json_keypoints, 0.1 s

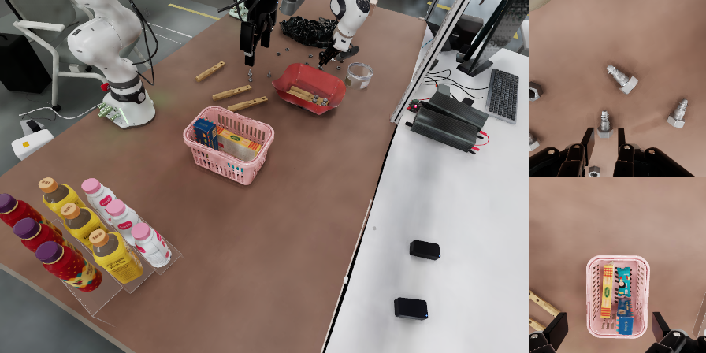R 557 -542 461, -1 0 -100, 6 -100 0, 91. L 566 218 43, -31 17 -93, -48 -88 0, 30. Camera 847 -1137 852, -22 55 -80, 89 45 6
{"right": {"points": [558.7, -541.4, 580.9, 553.5, -486.3, 460.9, 560.4, -596.7, 460.9]}, "left": {"points": [604.1, 198.4, 154.9, 554.6, 196.7, 42.9, 578.4, 240.2, 42.7]}}

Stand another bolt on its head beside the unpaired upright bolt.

{"right": {"points": [558.7, -541.4, 580.9, 553.5, -486.3, 460.9, 560.3, -596.7, 460.9]}, "left": {"points": [606.1, 200.8, 132.7, 558.3, 198.8, 19.8, 582.4, 242.7, 19.9]}}
